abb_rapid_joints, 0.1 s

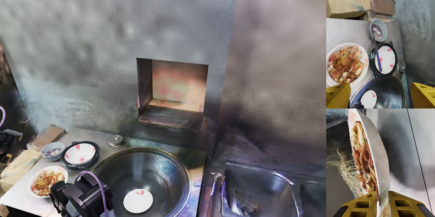R joints 66 122 58 40 6 93, 235 256 67, 47 78 -40, -21 -34 -92, 8. L joints 39 56 80 -67 11 -53, 211 355 348, 69 30 -66, 72 -17 67, 63. Camera -302 -391 943, 83 22 -52, 26 -97 0
T_ROB_R: MoveAbsJ [65.9,122.1,58.1,40.1,6.4,92.9], vmax, fine, tool0;
T_ROB_R: g_MoveTo 8.3;
T_ROB_L: MoveAbsJ [38.6,55.6,80.4,-67.3,11.4,-53.3], vmax, fine, tool0;
T_ROB_L: g_MoveTo 63.0;

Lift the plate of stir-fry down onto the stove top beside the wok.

T_ROB_R: MoveAbsJ [66.3,125.8,57.8,41.6,5.0,92.9], vmax, fine, tool0;
T_ROB_R: g_MoveTo 0.0;
T_ROB_L: g_MoveTo 63.4;
